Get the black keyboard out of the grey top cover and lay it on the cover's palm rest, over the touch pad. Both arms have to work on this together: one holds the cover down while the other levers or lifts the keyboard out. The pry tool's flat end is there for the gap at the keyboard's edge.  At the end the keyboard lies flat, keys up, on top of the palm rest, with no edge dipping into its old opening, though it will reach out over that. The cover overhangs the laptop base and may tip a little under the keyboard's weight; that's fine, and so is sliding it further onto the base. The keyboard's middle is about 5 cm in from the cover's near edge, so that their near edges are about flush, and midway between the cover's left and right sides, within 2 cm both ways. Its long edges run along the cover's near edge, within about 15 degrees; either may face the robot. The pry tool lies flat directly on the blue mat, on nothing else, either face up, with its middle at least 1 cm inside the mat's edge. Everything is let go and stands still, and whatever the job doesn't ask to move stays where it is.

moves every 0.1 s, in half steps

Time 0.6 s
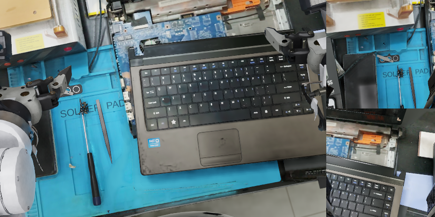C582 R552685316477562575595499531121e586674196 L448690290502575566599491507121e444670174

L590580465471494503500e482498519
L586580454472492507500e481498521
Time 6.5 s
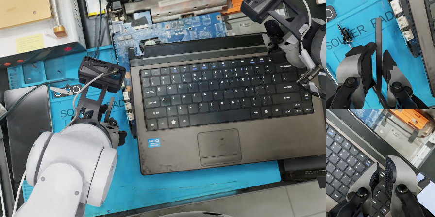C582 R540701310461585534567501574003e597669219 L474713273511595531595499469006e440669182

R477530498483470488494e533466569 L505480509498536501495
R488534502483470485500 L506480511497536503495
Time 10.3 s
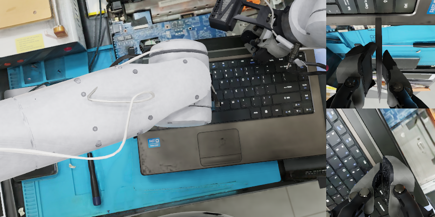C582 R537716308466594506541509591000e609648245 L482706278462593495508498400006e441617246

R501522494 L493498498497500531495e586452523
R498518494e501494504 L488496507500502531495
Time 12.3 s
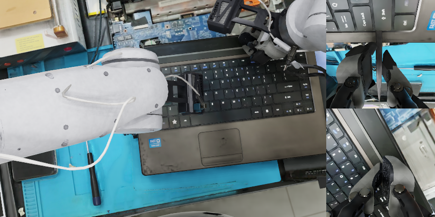C582 R536719308465593506540509591000e610646246 L483713279493600499506499400006e434599247

R503508495 L510492502503498469494
R503508495 L504490502503498472494
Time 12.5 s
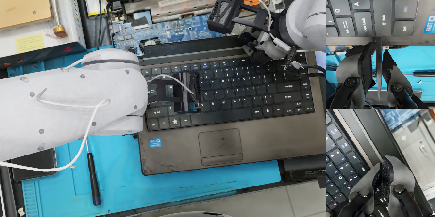C582 R536719308465593506540509591000e610646246 L484713279501600500507500400006e430599246

R503508495 L503490500502500480494
R503508495 L501492502501500486495
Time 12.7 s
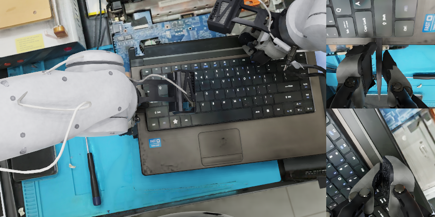C582 R536719308465593506540509591000e610646246 L484712279509600501507500400006e426599244

R503508495 L504494502501500492495e480510491
R503508495 Le487510493
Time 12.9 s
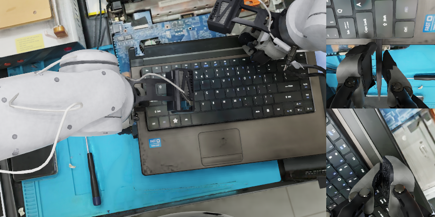C582 R536719308465593506540509591000e610646246 L484711279512599501507500400006e424599243

R503508495
R503508495
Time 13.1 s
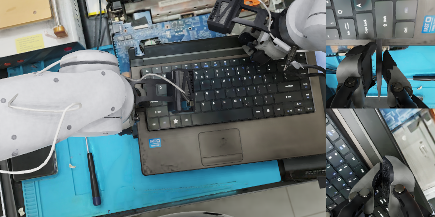C582 R536719308465593506540509591000e610646246 L485711279512599501507500400006e423600243

R503508495
R503508495
R503508495
R503508495
R503508495
R503508495
R503508495
R503508495
R503508495
R503508495 L501500492500496500495
R503508495 L502500483500494500495
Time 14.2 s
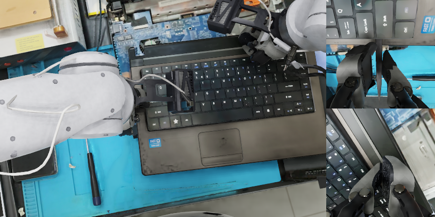C582 R536719308465593506540509591000e610646246 L485711278512599502508501400006e423600243

R503508495 L503500469500490500495
R503508495 L505500462500486500495
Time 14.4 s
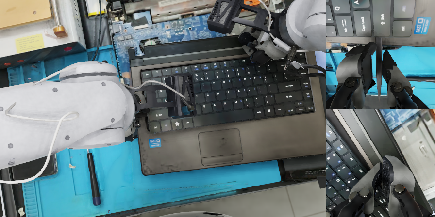C582 R536719308465593506540509591000e610646246 L485711275512599503513501401006e422600242

R503508495 L510500456497486500495
R503508495 L510500456497486500495
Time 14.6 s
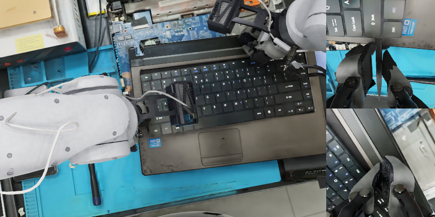C582 R536719308465593506540509591000e610646246 L486711271512599503518501402006e421600242

R503508495 L512498457499486498495
R503508495 L512500454499486498495
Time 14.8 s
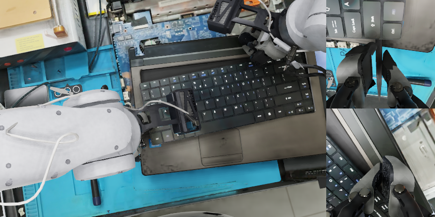C582 R536719308465593506540509591000e610646246 L486711268512599503522501403006e420601241

R503508495 L515500455500486500495
R503508495 L515502455500486500495e492522493
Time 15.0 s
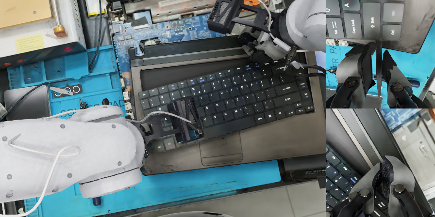C582 R536719308465593506540509591000e610646246 L488711263511599505529501404006e419602241

R503508495 L516502456499486498495e492526493
R503508495 L517502458499486498495
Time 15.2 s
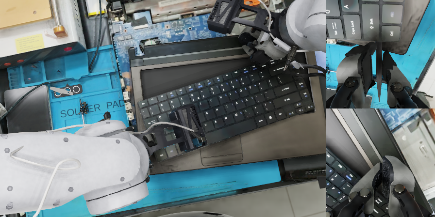C582 R536719308465593506540509591000e610646246 L489711259511599505534501406006e419605240

R503508495 L512504467498490501495
R503508495 L510506474497494503495
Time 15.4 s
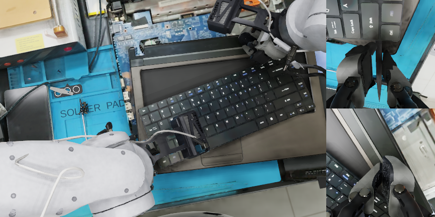C582 R536719308465593506540509591000e610646246 L490712256511599505537501407006e419606240

R503508495 L503508482497496503495
R503508495 L501510486497498505495
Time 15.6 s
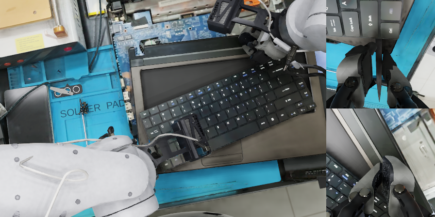C582 R536719308465593506540509591000e610646246 L490712254509599504539500408006e420607241

R503508495 L493508488497498505495
R503508495 L487506487
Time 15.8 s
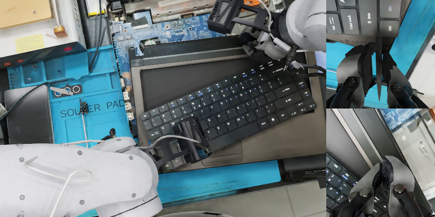C582 R536719308465593506540509591000e610646246 L490713253508600504539500408006e420607241

R503508495 L480504488
R503508495 L481502492
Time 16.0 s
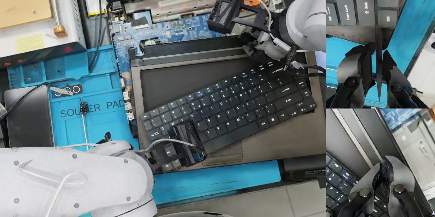C582 R536719308465593506540509591000e610646246 L489713252508600503539500408006e419607241

R503508495 L483498495500500503495
R503508495 L486498496
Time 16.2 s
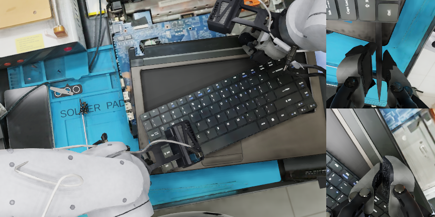C582 R536719308465593506540509591000e610646246 L487713251507600503539500408006e418606240

R503508495 L485498494
R503508495 L485500494
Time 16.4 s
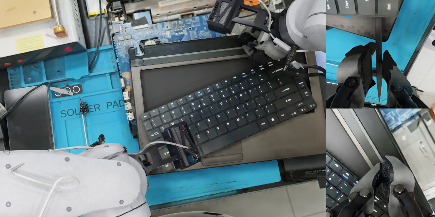C582 R536719308465593506540509591000e610646246 L486713251507600503539500408006e417606240

R503508495 L488500494
R503508495 L493500498
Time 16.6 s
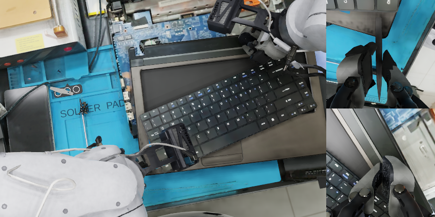C582 R536719308465593506540509591000e610646246 L485713250507600503539500408006e417605239

R503508495 L496500501
R503508495 Le495506497
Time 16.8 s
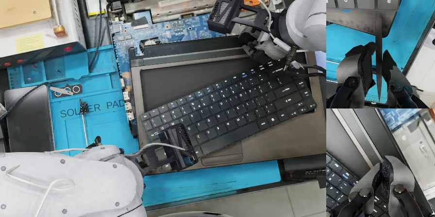C582 R536719308465593506540509591000e610646246 L485713250507600503539500408006e416605239

R503508495 Le495506497
R503508495
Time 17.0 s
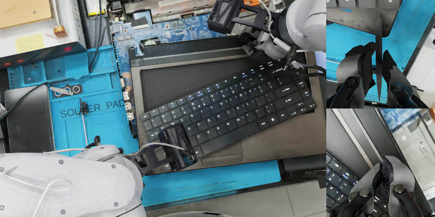C582 R536719308465593506540509591000e610646246 L484713250507600503539500408006e416606239

R503508495
R503508495
R503508495
R503508495
R503508495
R503508495
R503508495
R503508495
R503502495 L498496501500496500495
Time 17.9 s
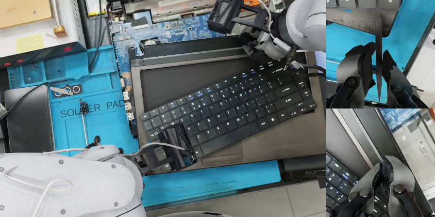C582 R536719308465593506540509591000e610646246 L484713250506600503540500408006e416606239

R505496493 L497490505502492499495
R504490489497492497500 L493480513503482497495
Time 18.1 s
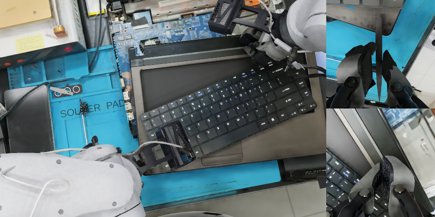C582 R537718307466594505540510591000e610646246 L484712251507600504543501410006e415606238

R500486487497484497500 L488474523505472496495
R496488488497472497500 L487480528506466495495
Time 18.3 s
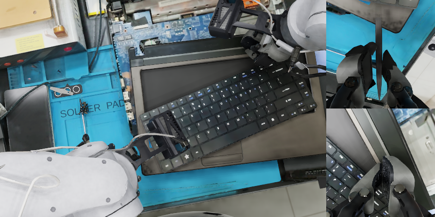C582 R538718306467594502536510593000e610645246 L483710253507600506550501414006e413605237

R497494487497462497500 L487490528509464495495
R496498488497462497500 L487496526506464495495
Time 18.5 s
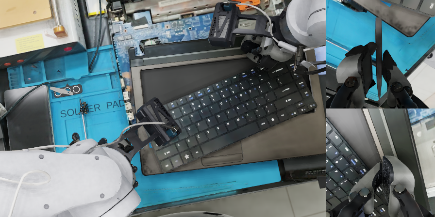C582 R538717304469595495519511597000e609644248 L481709256507599511564504423006e411607235

R496498488498464494500 L487496526506464495495
R494498487498464494500e485474530 L485494530508464494495
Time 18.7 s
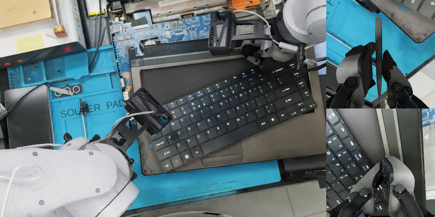C582 R539718302472596490507512599000e607643251 L479708259507599514574505432006e409608234

R493498488496462495500e485468533 L487496526506464495495e482530478
R499500493499472496500 L486498527506464495495e485534479
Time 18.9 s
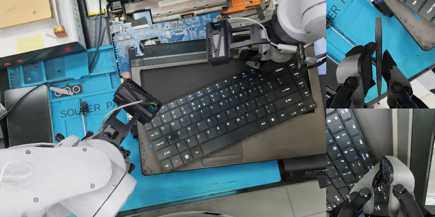C582 R539718301475596486496514599000e606640253 L478708261506598517580505440006e408610232

R496502495500484497500 L489500527506464495495
R494506492500492500500 L487508526506464495495
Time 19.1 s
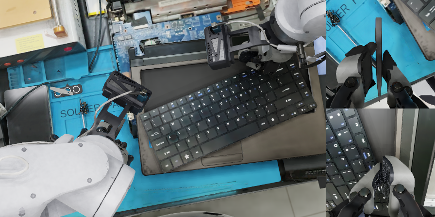C582 R539718300477596485490513599000e605640254 L476708264505598521589505454006e407614230

R495508494e503482510 L490514523506466495495
R497508490e509478508 L488522520506464495495
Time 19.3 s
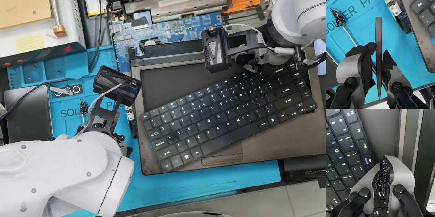C582 R538720299476596484490514599000e606639255 L475710267504597524594505466006e407618229

R507504492 L488524523506464495495
R503498487 L488524520505464493495
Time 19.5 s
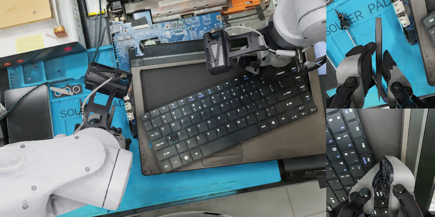C582 R539720298477596485490513599000e607637255 L474712270503596527597504476006e407625225

R499498483 L485524520506460495495e522674382
R500500474 L483532514505454493495e542658384
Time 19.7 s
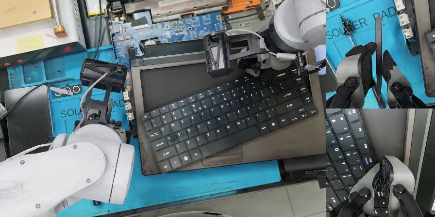C582 R539720297476596485490513599000e608637254 L474713273500595531599504486006e409639216

R502502470 L477538513504450492495e555630396
R502502468e521488494 L488544502499468493495
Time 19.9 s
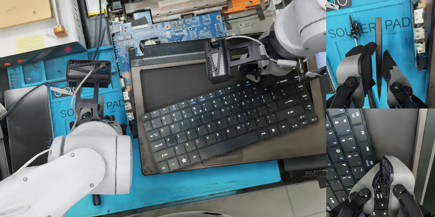C582 R539720294476596485490513599000e610637253 L471717274498595532600502502006e414650207

R502500468e521486494 L500540500499486496495
R503498482 L501522502
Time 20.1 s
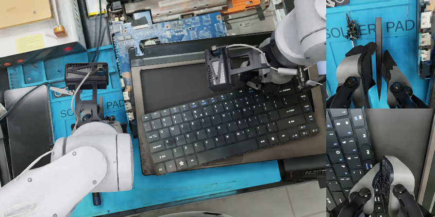C582 R540720291477596485490513599000e611636253 L471721274497595531600501505006e416653205

R502498480 L503516500e518522478
R500498477 L503516503e523526474
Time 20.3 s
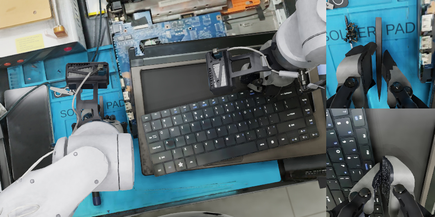C582 R540720291477596485490513599000e612635252 L471721274497595532600502505006e417655204

R501500479 L502516496
R501500482 L502508499
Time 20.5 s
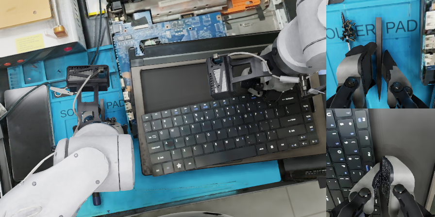C582 R540720288477596485490513599000e613635252 L471724273497595531600501505006e419657201

R501500482 L501502502
R501500482 L501502502e515514483
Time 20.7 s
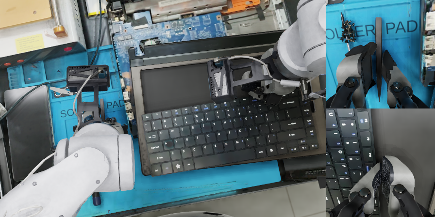C582 R540720287477596485490513599000e614635251 L471724274497595531600501505006e419657201

R499500483 L501504502e518518481
R499500483 L503504497
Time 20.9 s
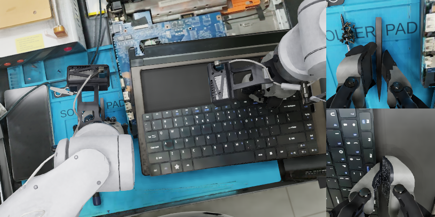C582 R540720285477596485490513599000e615635250 L471724274497595532600501505006e421659199

R499500483e508490501
R500500487e507488502
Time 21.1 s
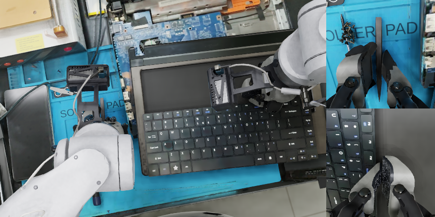C582 R540720284477596484490513599000e616635250 L471724274497595532600501506006e421659199

R499498496 L502500499500500500514e510510490
L502500499500500500513e510510490
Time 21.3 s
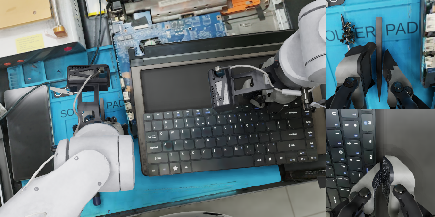C582 R541720283477596484490514599000e616634250 L471724274497595532600501505012e422659198

R496498498 L502502499499500498510
R496498498
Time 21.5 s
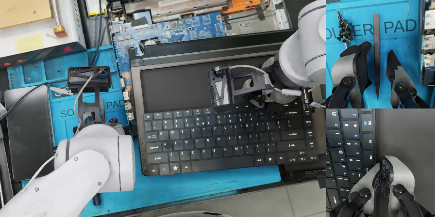C582 R541720283477596484490513599000e616634250 L472725273498595531600501505017e422660198

R496498498 L498498504
L498498504
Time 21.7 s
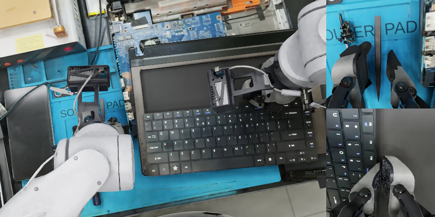C582 R540720283477596484490513599000e616634250 L472724274498595531600501505017e422660198

hold
hold
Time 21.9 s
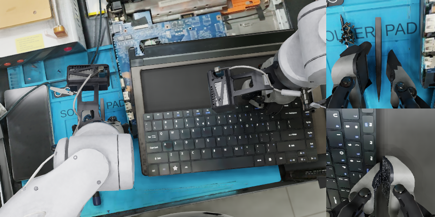C582 R540720283477596484490513599000e616634250 L471724274497595531600501505017e422660198

hold
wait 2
R500494503 L500492500
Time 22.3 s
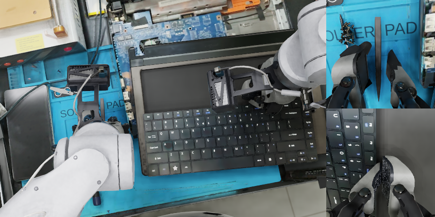C582 R540720283477596484490513599000e616634250 L471724274498595531600501505017e422660198

R499488506 L500482500
R502476512 L500466503503500500500
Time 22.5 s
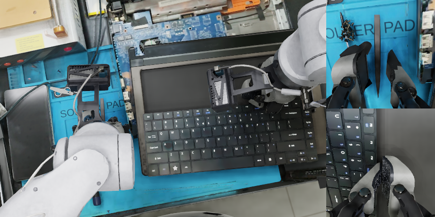C582 R540719283477596484490514598000e616633251 L472722274498595531600501505017e422660198

R504466517 L497456505506500501500e498500494
R507444518504504505540 L497444513517502502540e496504480
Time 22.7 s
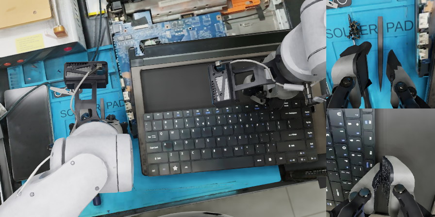C582 R540716284477596484489514598000e616632251 L471719274497595532600501505017e421659198

R509426514508506509540 L498436517528500500540
R513412507511512517540 L498434517532502502540
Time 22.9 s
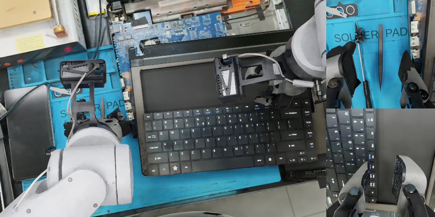C582 R540707285471595487492511599034e621629249 L471710277497589545600501505055e420659195

R511406501512516521540 L495434517532502502540
R514422499512514518540 L499448511525502503540e512516457
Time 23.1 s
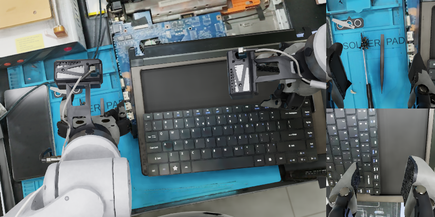C582 R541698285463593493497506600061e627625244 L470704279496584555600502504083e419660192

R512440498510510515540 L498464507517502502540e525522454
R510470500505506506540 L502484499507500497530
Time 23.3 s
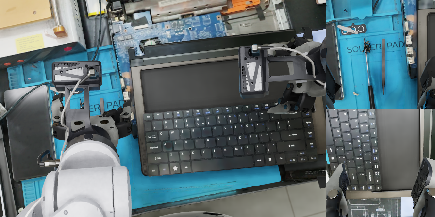C582 R541693285459591497500503600089e630622241 L470701280496581558600502504109e421662188

R506492501501502502538 L500494500503500497517
R503500500500500500524 L502500499500500500506
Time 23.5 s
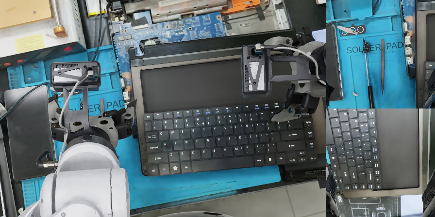C582 R541692285458591497500503600110e630622241 L471701280497581559600501504119e421662187

R503500500500500500510
hold
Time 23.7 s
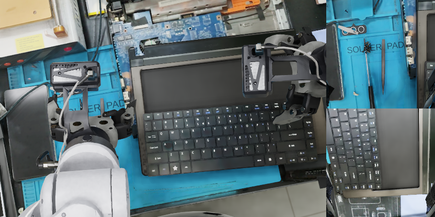C582 R542692285458591497500503600119e631622241 L470701279496581559600502504120e421662187

hold
hold
